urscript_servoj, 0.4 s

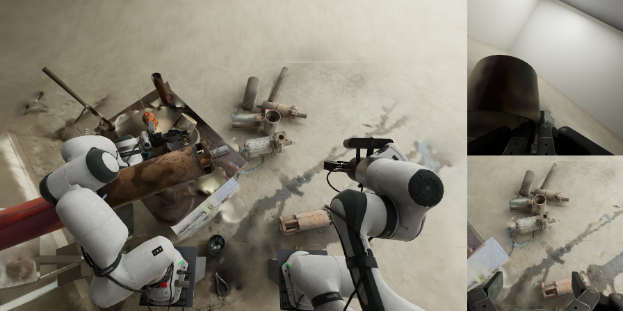R joints -2 -65 -10 -162 -6 127 -7, 351 -368 410, 50 0 -86, -1 -100 -1, 89. L joints 36 50 -14 -103 -79 99 117, 638 280 120, 36 -93 -3, -77 -32 56, 8. Camera 55 -12 1121, 41 2 -91, 2 -100 -2
servoj([-0.0430, -1.1302, -0.1757, -2.8251, -0.0979, 2.2190, -0.1170]) # right
rq_move(0) # right
servoj([0.6207, 0.8775, -0.2521, -1.8026, -1.3776, 1.7323, 2.0382]) # left
rq_move(233) # left

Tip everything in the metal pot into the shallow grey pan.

servoj([0.6172, 0.8754, -0.2458, -1.8080, -1.2556, 1.7231, 2.4663]) # left
rq_move(254) # left
